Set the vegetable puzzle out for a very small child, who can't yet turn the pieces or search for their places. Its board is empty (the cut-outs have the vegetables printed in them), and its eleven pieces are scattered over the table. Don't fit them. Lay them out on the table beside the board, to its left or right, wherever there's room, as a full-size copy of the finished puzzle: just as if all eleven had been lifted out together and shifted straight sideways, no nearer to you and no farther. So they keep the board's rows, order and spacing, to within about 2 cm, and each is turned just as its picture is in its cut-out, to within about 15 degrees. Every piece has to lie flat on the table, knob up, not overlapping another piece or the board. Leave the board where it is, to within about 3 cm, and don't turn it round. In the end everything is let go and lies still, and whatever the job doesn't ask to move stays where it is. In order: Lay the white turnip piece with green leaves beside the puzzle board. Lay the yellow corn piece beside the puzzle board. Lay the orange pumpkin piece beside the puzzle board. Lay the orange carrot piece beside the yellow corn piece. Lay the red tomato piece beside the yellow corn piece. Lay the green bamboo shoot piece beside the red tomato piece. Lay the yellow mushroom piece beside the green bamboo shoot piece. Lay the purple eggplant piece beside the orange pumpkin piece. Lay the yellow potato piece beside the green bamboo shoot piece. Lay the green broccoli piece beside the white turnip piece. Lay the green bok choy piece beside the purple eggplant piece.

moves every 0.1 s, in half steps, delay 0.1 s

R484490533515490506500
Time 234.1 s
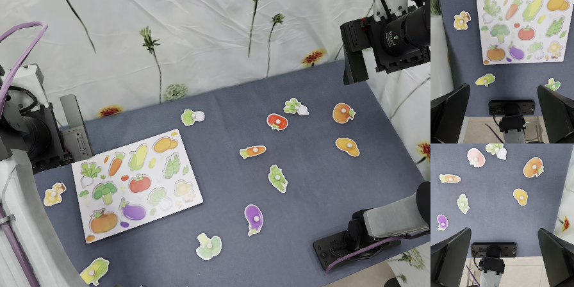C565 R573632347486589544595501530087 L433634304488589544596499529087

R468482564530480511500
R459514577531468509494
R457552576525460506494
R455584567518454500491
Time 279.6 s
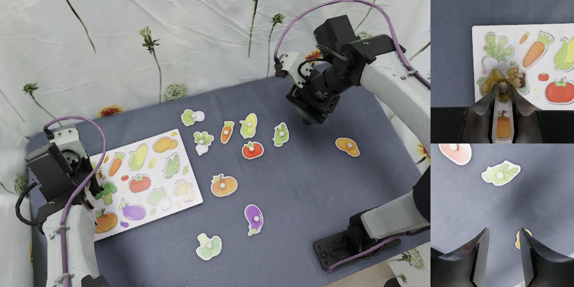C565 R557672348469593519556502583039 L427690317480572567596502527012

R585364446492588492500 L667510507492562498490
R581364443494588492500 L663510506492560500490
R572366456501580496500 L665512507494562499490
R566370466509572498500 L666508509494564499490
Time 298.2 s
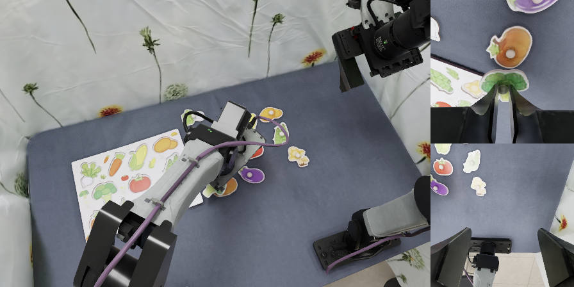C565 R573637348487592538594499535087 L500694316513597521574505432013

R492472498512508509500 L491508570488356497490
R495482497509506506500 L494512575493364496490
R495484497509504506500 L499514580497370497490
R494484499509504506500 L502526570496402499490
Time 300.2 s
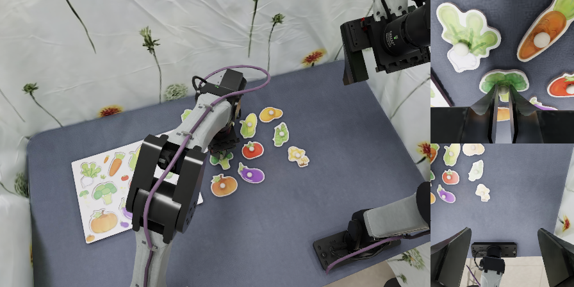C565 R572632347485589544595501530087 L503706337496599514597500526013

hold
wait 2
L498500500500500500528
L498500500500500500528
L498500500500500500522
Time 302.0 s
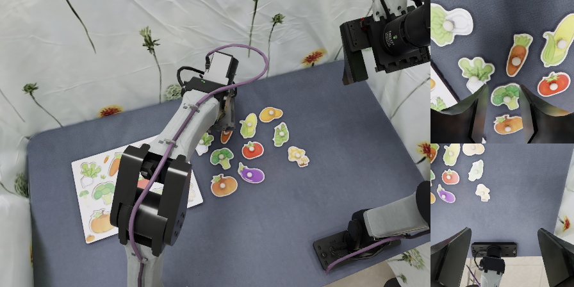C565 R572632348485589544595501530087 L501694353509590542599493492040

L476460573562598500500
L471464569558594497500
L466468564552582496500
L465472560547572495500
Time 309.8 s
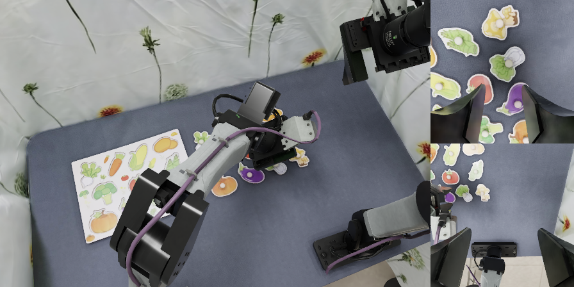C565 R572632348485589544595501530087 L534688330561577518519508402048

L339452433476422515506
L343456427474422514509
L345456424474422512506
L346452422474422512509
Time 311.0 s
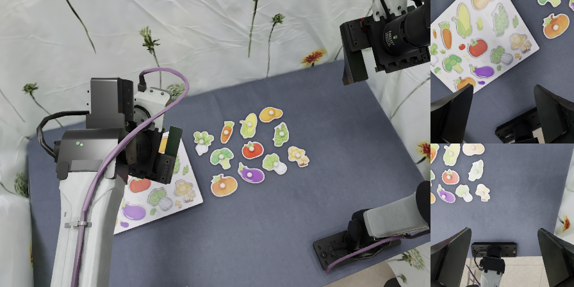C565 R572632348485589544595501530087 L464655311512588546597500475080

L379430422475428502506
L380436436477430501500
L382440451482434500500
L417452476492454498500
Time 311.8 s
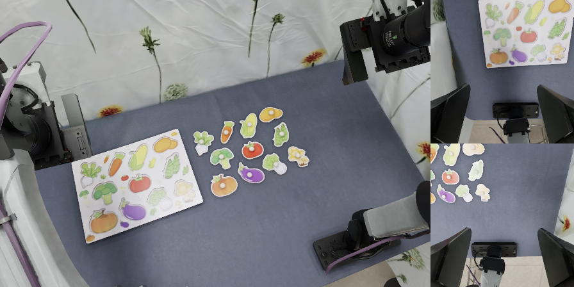C565 R572632348485589544595501530087 L432634306486588545596502526086

L509502490498496493500
L509502490498496493500
L509502490498496493500
L508502492497496495500
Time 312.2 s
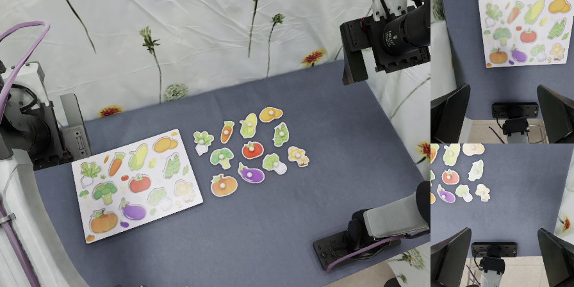C565 R572632348485589544595501530087 L432634305487588545596501527086

L506500493
L505500497
L502498499
hold
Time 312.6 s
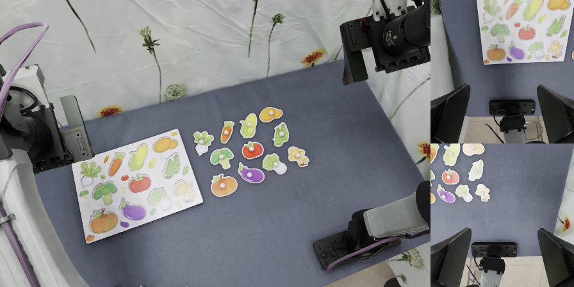C565 R572632348485589544595501530087 L433635304488589543596499529086

hold
hold
hold
hold
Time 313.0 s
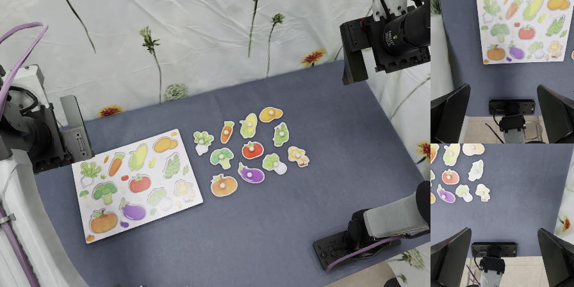C565 R572632348485589544595501530087 L433635304488589543596499529086

hold
hold
hold
hold
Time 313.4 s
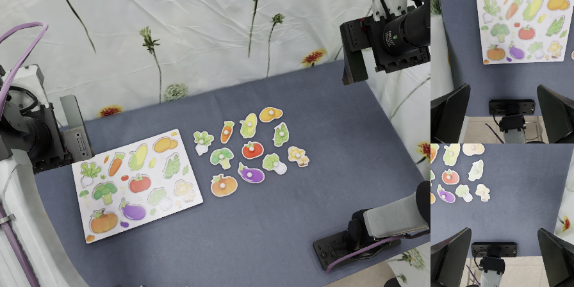C565 R572632348485589544595501530087 L433635304488589543596499529086

hold
hold
hold
hold
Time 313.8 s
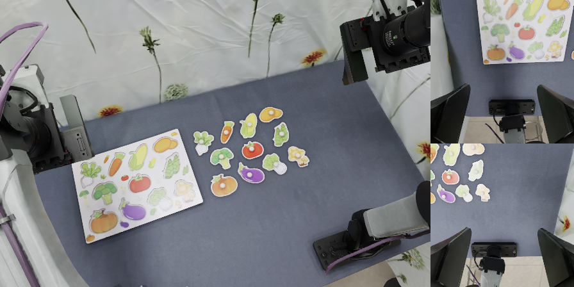C565 R572632348485589544595501530087 L433635304488589543596499529086

done
